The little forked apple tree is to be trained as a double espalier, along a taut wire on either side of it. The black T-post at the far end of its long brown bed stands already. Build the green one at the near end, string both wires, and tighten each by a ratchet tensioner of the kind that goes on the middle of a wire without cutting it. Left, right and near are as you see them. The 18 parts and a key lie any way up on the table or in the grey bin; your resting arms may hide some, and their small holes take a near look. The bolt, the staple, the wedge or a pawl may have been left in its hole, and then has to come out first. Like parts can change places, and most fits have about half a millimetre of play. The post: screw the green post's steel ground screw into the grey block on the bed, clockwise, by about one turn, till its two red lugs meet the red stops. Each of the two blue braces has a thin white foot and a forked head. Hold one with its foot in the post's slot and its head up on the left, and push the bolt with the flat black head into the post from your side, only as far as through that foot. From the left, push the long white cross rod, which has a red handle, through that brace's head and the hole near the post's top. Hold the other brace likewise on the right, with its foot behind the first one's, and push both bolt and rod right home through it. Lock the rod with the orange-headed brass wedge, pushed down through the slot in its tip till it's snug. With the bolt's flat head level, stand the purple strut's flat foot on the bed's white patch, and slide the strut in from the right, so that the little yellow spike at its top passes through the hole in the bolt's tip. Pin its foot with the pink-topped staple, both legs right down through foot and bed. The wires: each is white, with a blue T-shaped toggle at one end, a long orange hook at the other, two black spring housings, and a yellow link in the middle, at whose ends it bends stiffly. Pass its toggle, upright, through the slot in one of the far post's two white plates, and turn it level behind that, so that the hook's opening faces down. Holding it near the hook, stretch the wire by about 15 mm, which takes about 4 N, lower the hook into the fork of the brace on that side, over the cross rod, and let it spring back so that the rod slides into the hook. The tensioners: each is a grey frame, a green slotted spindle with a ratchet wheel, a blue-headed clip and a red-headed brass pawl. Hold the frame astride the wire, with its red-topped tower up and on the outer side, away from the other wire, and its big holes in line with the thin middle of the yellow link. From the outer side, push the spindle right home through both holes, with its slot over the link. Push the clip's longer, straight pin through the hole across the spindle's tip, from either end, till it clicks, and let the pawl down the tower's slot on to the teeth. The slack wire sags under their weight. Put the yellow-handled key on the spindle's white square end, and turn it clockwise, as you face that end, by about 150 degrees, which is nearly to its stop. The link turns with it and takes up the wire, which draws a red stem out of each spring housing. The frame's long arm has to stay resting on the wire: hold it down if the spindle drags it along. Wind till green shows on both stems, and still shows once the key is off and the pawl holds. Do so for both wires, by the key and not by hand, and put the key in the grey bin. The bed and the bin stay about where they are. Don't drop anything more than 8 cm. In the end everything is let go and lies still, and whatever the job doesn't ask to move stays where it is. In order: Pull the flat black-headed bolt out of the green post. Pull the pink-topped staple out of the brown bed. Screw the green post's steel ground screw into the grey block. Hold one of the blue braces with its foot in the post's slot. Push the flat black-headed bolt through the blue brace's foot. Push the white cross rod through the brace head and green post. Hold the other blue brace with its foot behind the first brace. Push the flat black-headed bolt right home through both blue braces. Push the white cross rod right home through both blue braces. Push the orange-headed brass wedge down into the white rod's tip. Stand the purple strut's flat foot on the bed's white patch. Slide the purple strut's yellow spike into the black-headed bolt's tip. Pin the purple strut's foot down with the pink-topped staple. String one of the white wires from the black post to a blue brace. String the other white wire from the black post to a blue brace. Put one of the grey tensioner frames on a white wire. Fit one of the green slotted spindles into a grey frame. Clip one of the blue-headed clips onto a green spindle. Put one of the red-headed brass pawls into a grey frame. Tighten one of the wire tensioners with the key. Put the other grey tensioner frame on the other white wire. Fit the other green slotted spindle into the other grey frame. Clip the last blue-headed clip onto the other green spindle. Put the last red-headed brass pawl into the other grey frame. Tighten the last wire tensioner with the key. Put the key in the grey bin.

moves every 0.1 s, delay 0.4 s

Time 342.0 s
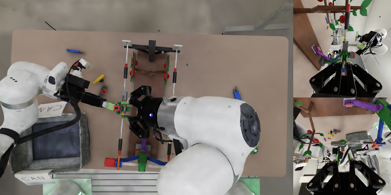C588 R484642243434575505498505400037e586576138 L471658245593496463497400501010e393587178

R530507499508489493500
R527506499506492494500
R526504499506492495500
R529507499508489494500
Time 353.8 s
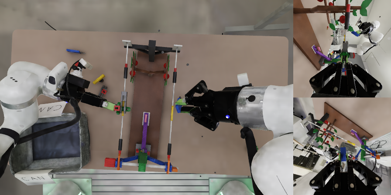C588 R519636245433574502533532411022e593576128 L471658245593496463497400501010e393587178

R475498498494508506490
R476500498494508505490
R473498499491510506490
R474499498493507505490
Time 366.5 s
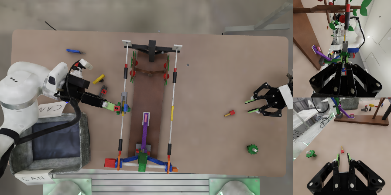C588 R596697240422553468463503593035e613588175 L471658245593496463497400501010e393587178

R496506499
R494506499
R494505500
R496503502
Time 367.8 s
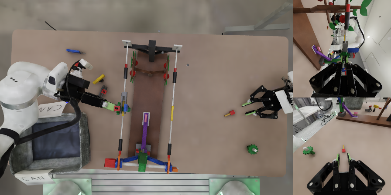C588 R595701239422553467461499592035e613588176 L471658245593496463497400501010e393587178

hold
R494505498
R488510495500499499500
R482514493
R482514493
R488508495
R493505496
R497500498500500500465
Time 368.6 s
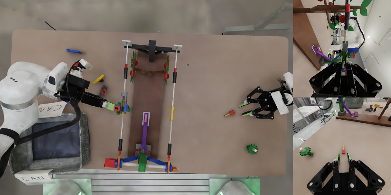C588 R589705237422553466460500592035e612588176 L471658245593496463497400501010e393587178

R498500499500500500465
R500500500500500500468
R500500500500500500478
R500500500500500500485
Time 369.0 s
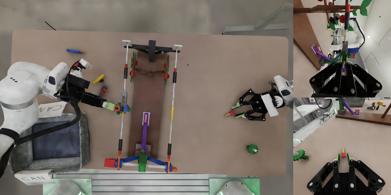C588 R586707236422553467460499592032e611588176 L471658245593496463497400501010e393587178

R500500500500500500485
R500500500500500500485
hold
hold
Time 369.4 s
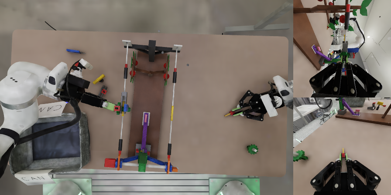C588 R586706236422553467460499592016e611587175 L471658245593497463497400501010e393587178

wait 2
R500495500
R500490500
R500482500
R501480499
R501480499
R501481498
R501489499
R501496499
hold
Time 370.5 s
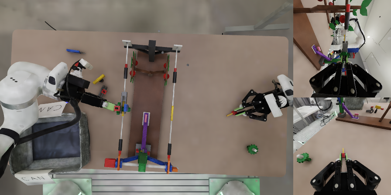C588 R586700236422553467460499592016e610586172 L471658245593497463497400501010e393587178

hold
hold
hold
R506496500496502497490
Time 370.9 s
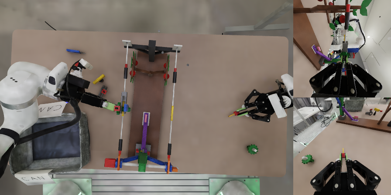C588 R586697236422553467460499592016e610584170 L471658245593497463497400501010e393587178

R512492500493504494490
R518486500490506491490
R519483499489507489490
R513479500488508489490
R506477500488509489490
R495477500489509489490
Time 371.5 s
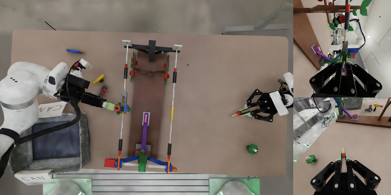C588 R590694236424556466466511593016e610584169 L471658245593497463497400501010e393587178

R487479499489509488490
R480482500489510488490
R479484500489510488490
R478486500490511489490
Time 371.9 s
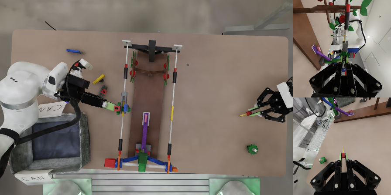C588 R594685236429561465482532593016e608581164 L471658245593497463497400501010e393587178

R478486500490511489490
R477486500491512489490
R476486501491512488490
R476486501491512488490
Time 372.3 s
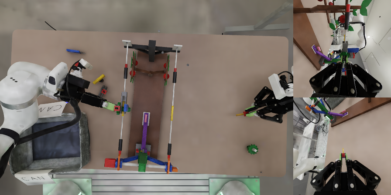C588 R585678236435566464502549587016e605579157 L471658245593497463497400501010e393587178

R476487500491512489490
R477487501492513490490
R477486501492514489490
R476485501493514489490
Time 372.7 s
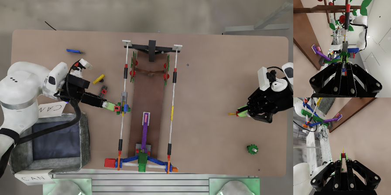C588 R575672237440572465526559576016e602577152 L471658245593497463497400501010e393587178

R476486501493513490490
R477487501493514490490
R477486501493515490490
R476485501493515490490
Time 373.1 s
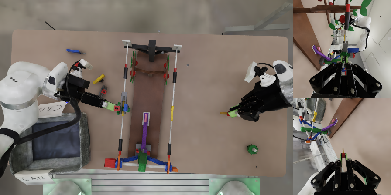C588 R564665238445577467552562559016e599576147 L471658245593496463497400501010e393587178

R476485500493515491490
R476486502494515491490
R476486502494515491490
R475485501494515492490
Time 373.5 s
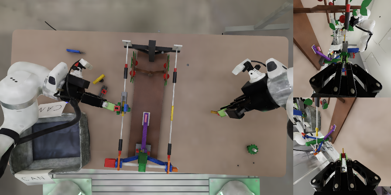C588 R556660238448580469569560541016e598576144 L471658245593496463497400501010e393587178

R476485501495516492490
R477486502495517492490
R475485500495516493490
R476485501495516493490
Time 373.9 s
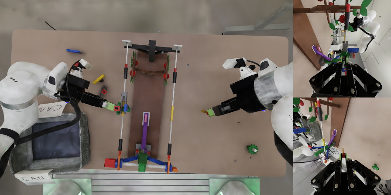C588 R545654239452583472583554517016e596576142 L471658245593496463497400501010e393587178

R476486502495517493490
R476485502495517494490
R475485501495517494490
R475485502495518495490
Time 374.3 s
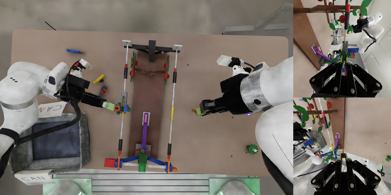C588 R535648240454586476589545492016e594576140 L471658245593496463497400501010e393587178

R474486502495518495490
R475486502495517496490
R476486503495517496490
R475485503495518496490
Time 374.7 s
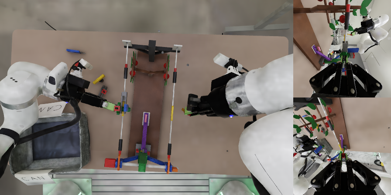C588 R524640241456588482586535462016e593576140 L471658245593496463497400501010e393587178

R474486502495518496490
R474486502496518497490
R475485503496518498490
R474486502495517498490
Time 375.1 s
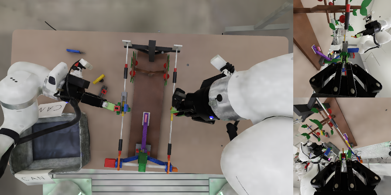C588 R515635241456589485576528441016e592576141 L471658245593496463497400501010e393587178

R473487502494517499490
R473488503495518499490
R473489502495518499490
R472491501495518499490
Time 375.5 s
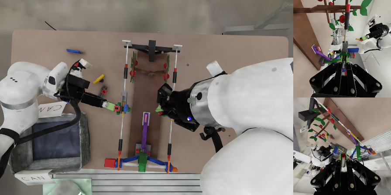C588 R504629242456589490558520421016e590576142 L471658245593496463497400501010e393587178

R470493502494518501490
R472500503494518501490
R472504501494517501490
R474511501495517501490
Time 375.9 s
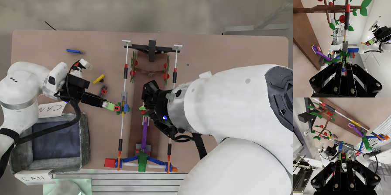C588 R493624243455589495535512407016e588577146 L471658245593496463497400501010e393587178

R478513501495516502490
R487512501497510501490
R491510501498507501490
R493510501498507501490
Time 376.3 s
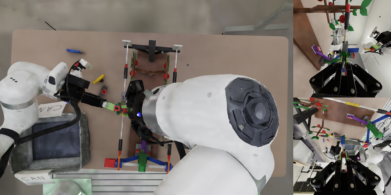C588 R481625244452588499509504401016e587577149 L471658245593496463497400501010e393587178

R493512500498506501490
R493510499498504501490
R495506500499503501490
R497506501
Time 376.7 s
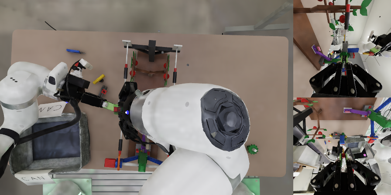C588 R477631244451587502495499400016e586578150 L471658245593496463497400501010e393587178

R498507500
R499507499
R499506500
R499503500
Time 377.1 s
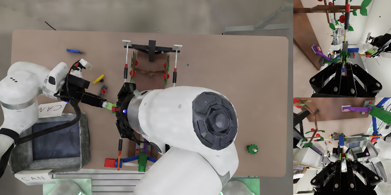C588 R476633244450587502492498400016e585578150 L471658245593496463497400501010e393587178

hold
hold
hold
hold
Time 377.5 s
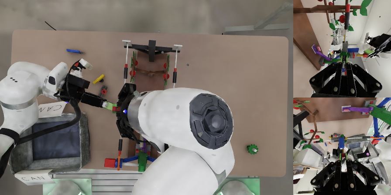C588 R476636244450587502491498400016e585578150 L471658245593496463497400501010e393587178

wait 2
R500503499
R500505499
R500506499
R500505500
R500504500
R500505500
R499505500
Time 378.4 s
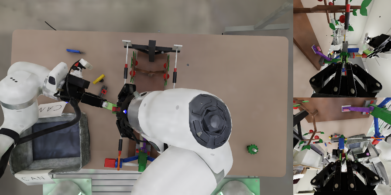C588 R475637244450586502492498400016e585578150 L471658245593496463497400501010e393587178

R500506500
R500505499
R500503500
hold
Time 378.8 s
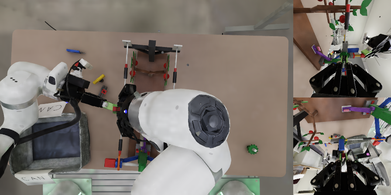C588 R475638244450586503491498400016e585578150 L471658245593497463497400501010e393587178

hold
hold
R500502500
R500505499
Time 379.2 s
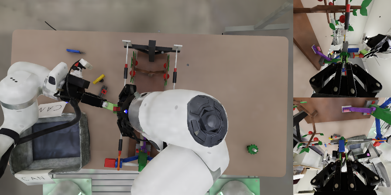C588 R475640244450586502491498400016e585578150 L471658245593496463497400501010e393587178

R500507499
R500507500
R500506500
R500506499
R500504499
R500503499
hold
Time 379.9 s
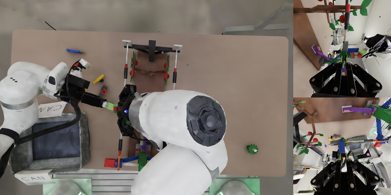C588 R475642244450586502491498400016e585578150 L471658245593497463497400501010e393587178

hold
hold
hold
R500501499499500500514
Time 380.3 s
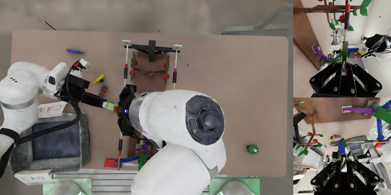C588 R475643244450586502491498400016e585578150 L471658245593497463497400501010e393587178

R500501499499500500513
R500500499499500500513
R500499502501500500505
R501498502
R501500501
hold
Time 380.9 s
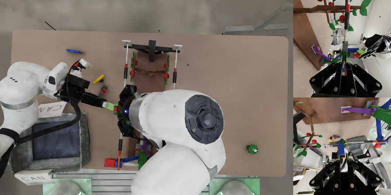C588 R475643243450586501492497400029e585578150 L471658245593497463497400501010e393587178

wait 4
R503495500
R506490500
R509484499
R509482499
R507485500
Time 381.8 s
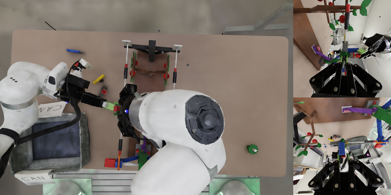C588 R475643244450586502491498400029e585578150 L471658245593496463497400501010e393587178

R506489500500499500500
R503492502502492498500
R503493503503485497500
R501494508503482496500
